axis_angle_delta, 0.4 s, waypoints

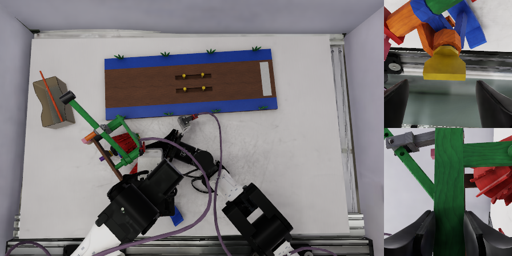R 344 130 101, 38 92 6, -6 9 -99, 28. L 195 91 185, 1 3 -100, 5 -100 -3, 63. Camera 310 -6 841, 13 -1 -99, 0 -100 1

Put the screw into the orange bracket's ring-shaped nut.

right position: 0.0 0.0 0.0; rotation: 0.83 0.28 -0.49 0.1; gripper: 0.0
left position: -0.5 -0.1 0.5; rotation: -0.38 0.18 0.91 4.3; gripper: 6.4
